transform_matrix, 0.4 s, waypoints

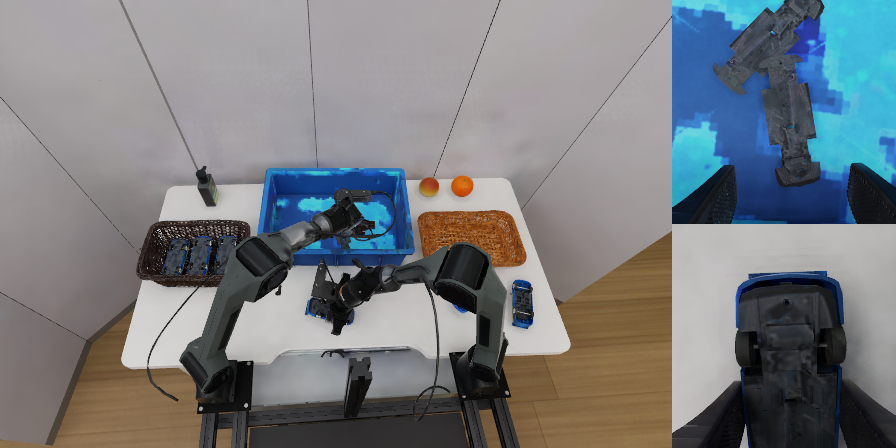R 171 32 36, 8 35 -93, 98 -21 0, 49. L 383 -12 106, 38 0 -93, 1 -100 1, 60. Camera -192 35 1018, 55 -2 -84, -4 -100 0
right matrix: 0.194 0.978 0.076 0.171 0.912 -0.209 0.353 0.032 0.361 0.001 -0.933 0.036; gripper: 0.049
left matrix: 0.926 0.005 0.377 0.383 0.007 -1.000 -0.004 -0.012 0.377 0.007 -0.926 0.106; gripper: 0.060

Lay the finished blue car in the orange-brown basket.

right matrix: 0.195 0.978 0.068 0.168 0.916 -0.207 0.343 0.031 0.349 -0.005 -0.937 0.032; gripper: 0.041
left matrix: 0.917 0.169 0.360 0.385 0.152 -0.986 0.074 -0.025 0.368 -0.013 -0.930 0.085; gripper: 0.061
